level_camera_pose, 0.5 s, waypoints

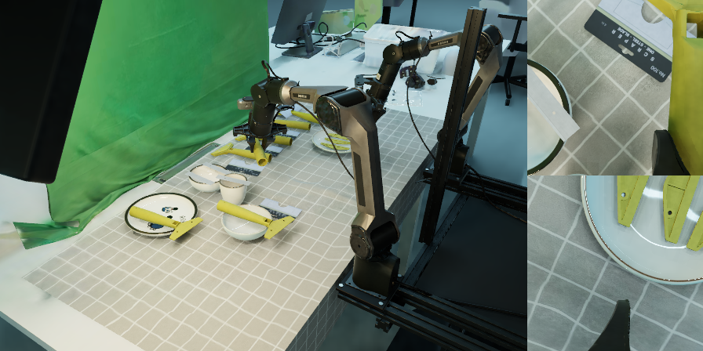R 342 635 1421, -25 97 1, 9 1 100, 73. L -18 615 1181, -12 91 41, 98 5 19, 25. Camera 746, 0 52 86, 100 0 0
R586659605475597501509501600073 L496654545488591541598505519025

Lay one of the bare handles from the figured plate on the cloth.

R586659605475597502509501600072 L524656559502591542597507479014
